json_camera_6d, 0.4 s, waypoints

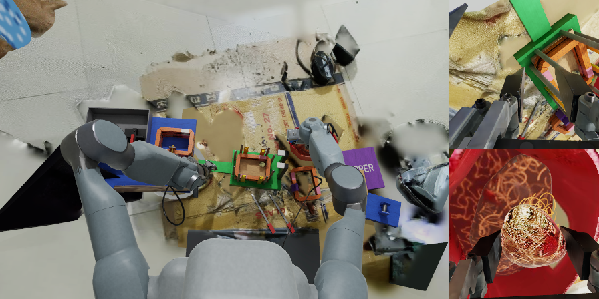R 375 -46 1553, 20 6 98, -1 -100 6, 56. L -42 89 1375, 31 5 95, 52 -84 -13, 29. Camera 1518, 1 -33 -95
{"right": {"position": [0.375, -0.046, 1.553], "rotation": [-0.981, 0.022, 0.195, -0.010, -0.998, 0.065], "gripper": 0.056}, "left": {"position": [-0.042, 0.089, 1.375], "rotation": [-0.793, -0.537, 0.286, 0.524, -0.842, -0.128], "gripper": 0.029}}

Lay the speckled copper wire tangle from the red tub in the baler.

{"right": {"position": [0.376, -0.058, 1.516], "rotation": [-0.980, 0.021, 0.198, -0.008, -0.998, 0.065], "gripper": 0.016}, "left": {"position": [-0.042, 0.089, 1.375], "rotation": [-0.793, -0.538, 0.286, 0.525, -0.841, -0.128], "gripper": 0.030}}
